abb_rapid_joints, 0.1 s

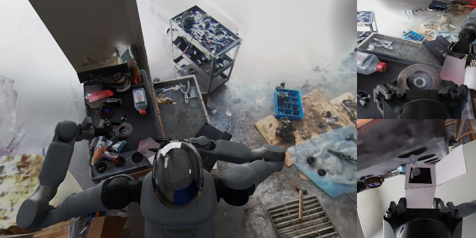R joints -25 43 -55 119 -121 -2 13, 282 149 102, 8 99 -9, -96 10 26, 54. L joints 123 -19 -87 -112 -45 28 69, 357 287 147, 29 -72 -63, -90 -42 8, 98. Camera -127 -1 1198, 46 -1 -89, -3 -100 -1
T_ROB_R: MoveAbsJ [-25.0,42.8,-55.4,118.7,-121.0,-2.5,12.9], vmax, fine, tool0;
T_ROB_R: g_MoveTo 54.1;
T_ROB_L: MoveAbsJ [123.0,-19.4,-87.3,-112.1,-45.0,27.9,68.9], vmax, fine, tool0;
T_ROB_L: g_MoveTo 97.8;

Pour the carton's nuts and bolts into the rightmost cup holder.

T_ROB_R: MoveAbsJ [-27.5,42.3,-56.0,116.6,-124.2,-8.8,15.0], vmax, fine, tool0;
T_ROB_R: g_MoveTo 39.3;
T_ROB_L: g_MoveTo 83.8;
